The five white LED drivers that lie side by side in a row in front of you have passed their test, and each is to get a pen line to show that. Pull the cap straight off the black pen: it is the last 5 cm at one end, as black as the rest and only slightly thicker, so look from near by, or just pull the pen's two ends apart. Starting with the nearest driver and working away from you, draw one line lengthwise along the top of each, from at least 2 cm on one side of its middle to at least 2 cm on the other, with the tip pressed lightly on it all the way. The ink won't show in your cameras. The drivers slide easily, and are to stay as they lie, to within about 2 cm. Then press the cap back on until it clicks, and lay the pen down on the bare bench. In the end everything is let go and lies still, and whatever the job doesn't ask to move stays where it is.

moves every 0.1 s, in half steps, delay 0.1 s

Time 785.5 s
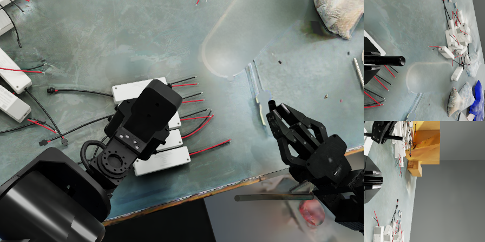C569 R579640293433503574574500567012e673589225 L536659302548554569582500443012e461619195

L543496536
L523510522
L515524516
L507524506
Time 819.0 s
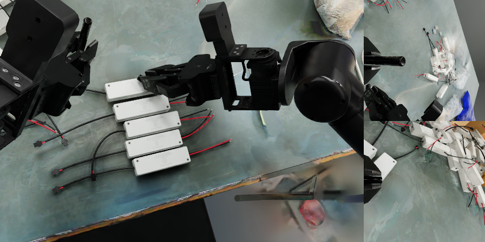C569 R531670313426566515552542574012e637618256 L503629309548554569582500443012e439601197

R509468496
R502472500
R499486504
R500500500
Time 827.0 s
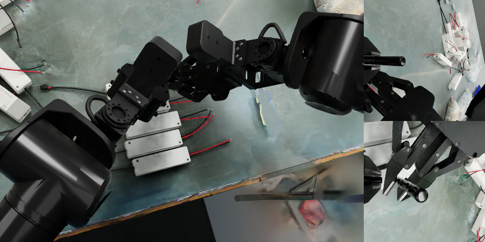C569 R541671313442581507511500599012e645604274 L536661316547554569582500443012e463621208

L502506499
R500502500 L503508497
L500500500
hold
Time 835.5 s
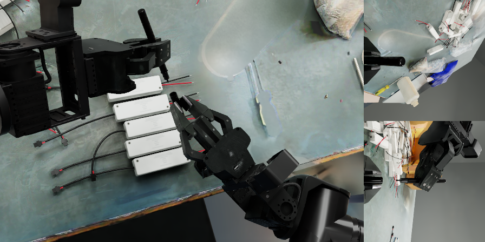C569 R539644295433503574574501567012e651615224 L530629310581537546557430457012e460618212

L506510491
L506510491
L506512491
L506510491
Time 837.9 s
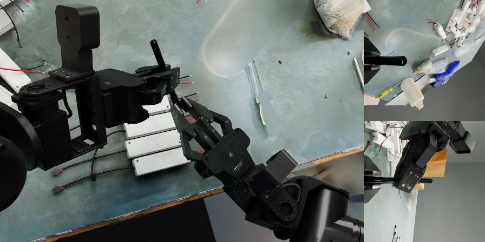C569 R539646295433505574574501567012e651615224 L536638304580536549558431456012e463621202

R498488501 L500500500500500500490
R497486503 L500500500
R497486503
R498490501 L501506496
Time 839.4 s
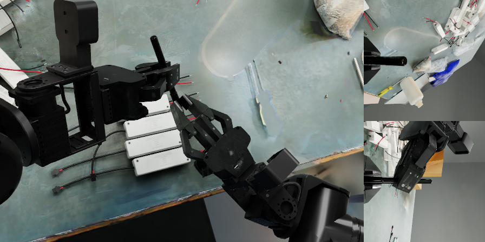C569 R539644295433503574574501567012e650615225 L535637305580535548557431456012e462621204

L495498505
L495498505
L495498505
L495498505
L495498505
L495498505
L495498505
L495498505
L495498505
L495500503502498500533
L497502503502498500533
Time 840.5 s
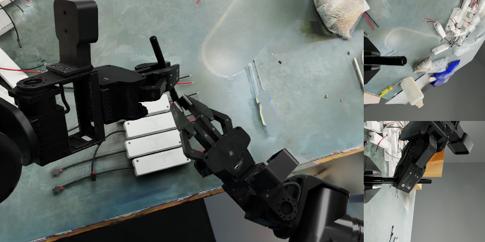C569 R539644295433503574574501567012e650615225 L535637305580536548557431456014e462620203

L474490487500498500526
L457476466500502498509
L462480472
R517512504490508498490 L465482468503496503500
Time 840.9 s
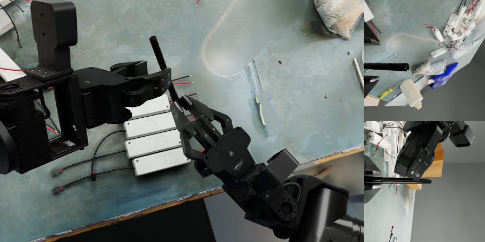C569 R539644295433503574574501567012e651615224 L528635303579536550559432457043e458618199

R535522509483518496490 L458480461504492507500
R535518507485518494490 L457482464504492507500
R537520507481520493490 L462486464510486511500
R547526510475524494490 L457490458514480518500
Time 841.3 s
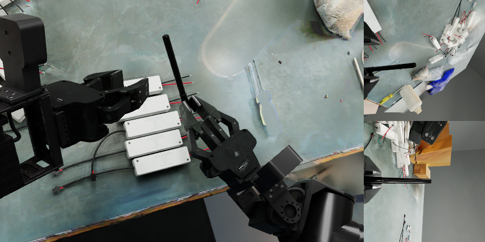C569 R544648297442513580581505558012e652613221 L519632297573539556566437459043e454614189

R551528511475526494490 L459494450514478520500
R553528511475526492490 L460494453514476520500
R553528511473528491490 L464496454514476520500
R551526511475528494490e493498469 L466494454514476520500
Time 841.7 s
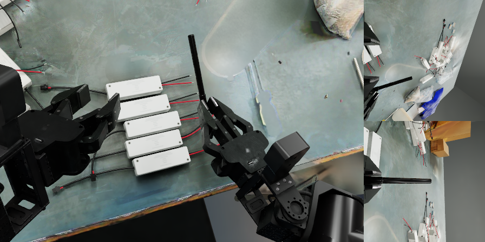C569 R555654299459532586591509540012e653612217 L508631290554542573582454466043e456608170

R549524510475526494490 L467494452512476517500
R553526511473528493490 L467494452512478517500
R552524513475528494490 L464496454512478517500
R550526513475528492490 L466496456514476518500
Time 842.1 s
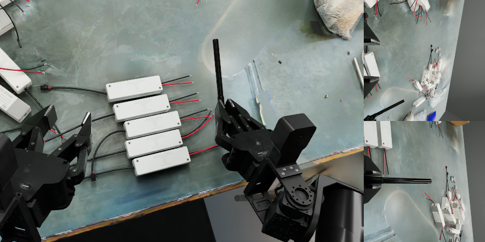C569 R565660300478550584598510519012e651612213 L498630283532541585593472478043e463599152

R552526513475528492490 L466496456512476517500
R550524513477528494490 L468498455513476516500
R548526514479524495490 L469498459513478516500
R538526514481520495490 L478504464507482512500e529462468
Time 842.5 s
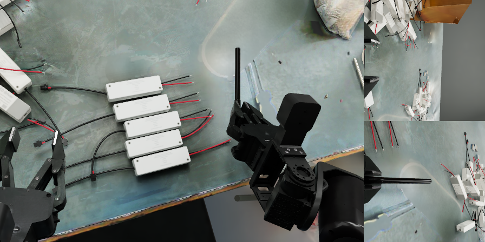C569 R576666301497566575600506499012e647614211 L488628275510534594599489494043e473590140

R533522515487518495490e470516495 L482502473506484510500e518472480
R518512509495510497490e479510493 L496500484503492503500
R509516504496506499490 L497502487504494501500
R506522501 L493498488505494503500
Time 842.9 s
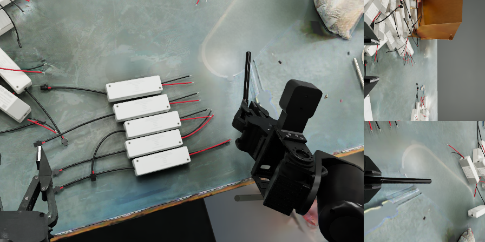C569 R581670303506572570599503489012e643616211 L483629271498530595600497504043e477585136

R506520501496502499490 L493500486503494503500
R505516503 L495498488503494503500
R505514505498502500490 L496500491503494503500
R503516503 L496500491503496503500
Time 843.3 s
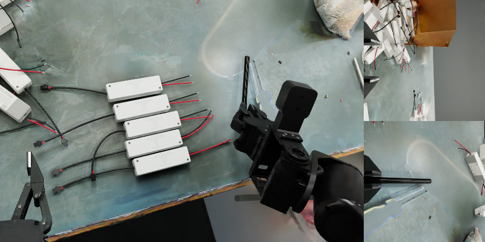C569 R582674303507573568599502488012e642617211 L481628269491527596600501509043e480584134

R503514503500504500490 L496498491503496503500
R503512503 L496498491
R500506502 L501500496
L504498499
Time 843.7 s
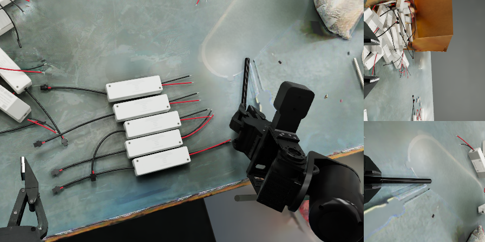C569 R583676303508573568599502486012e641617211 L479628267488525596599504511043e481583134

L506498500
L506498501
L506496501
L506498500
L506498500
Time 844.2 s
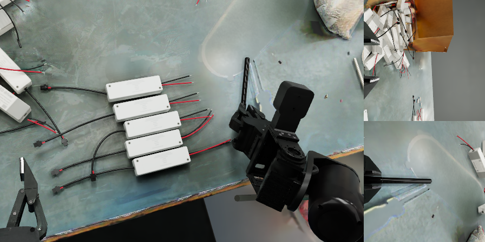C569 R583676304508573568599502486012e641617211 L479629267488525596599504512043e481583134

L504498501
hold
hold
R500500500498500500520
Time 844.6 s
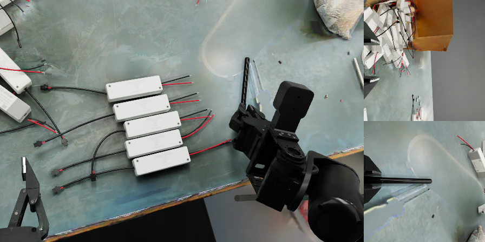C569 R583677304508573568599502486012e641617211 L479628267488525596599503511043e481583134

R500500500498500500520
R502500500500500500516
hold
hold
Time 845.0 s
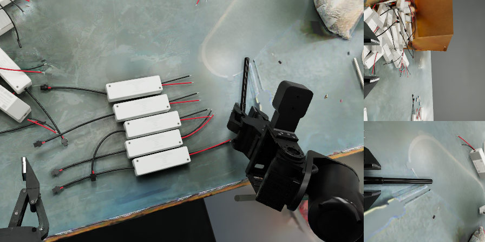C569 R582677303508574567599502486029e641618211 L479628267488525596599503511043e481583134

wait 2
R500474498
R500450498
R497424487
R495414470
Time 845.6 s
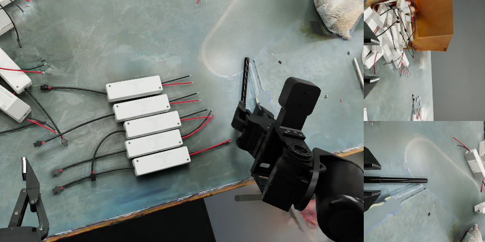C569 R583670303509574567599501486029e642617210 L480628267488525596599503511043e481583134

R491408454
R489406446e494484451
R491444463e489490462
R497482487
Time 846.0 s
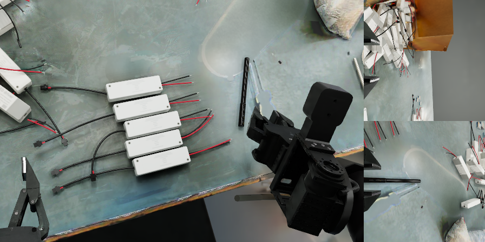C569 R581653294508574567599501486029e644614205 L480628267488525596599503511043e481583134

hold
hold
hold
hold
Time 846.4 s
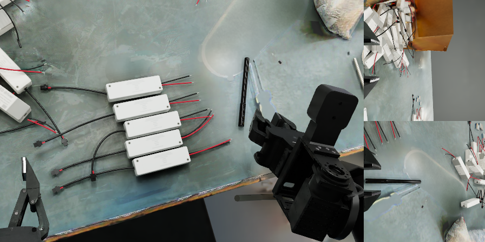C569 R581652293508574567599502486029e643614204 L480628267488525596599503511043e481583134

hold
hold
hold
hold
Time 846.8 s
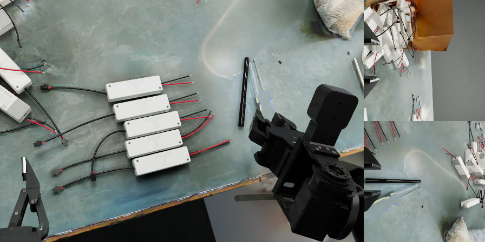C569 R581652293508574567599502486029e643614204 L480628267488525596599503511043e481583134

hold
hold
hold
hold
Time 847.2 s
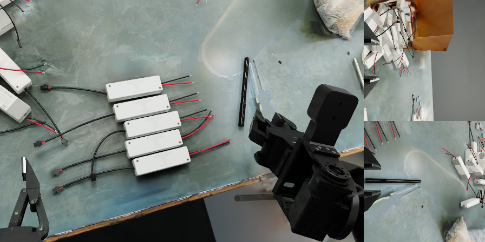C569 R581652293508574567599502486029e643614204 L480628267489525596599503511043e481583134

hold
hold
hold
hold
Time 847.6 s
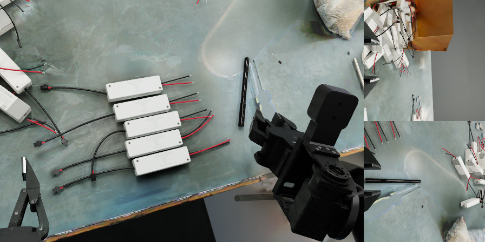C569 R581652293508574567599502486029e643614204 L480628267489525596599503511043e481583134

done
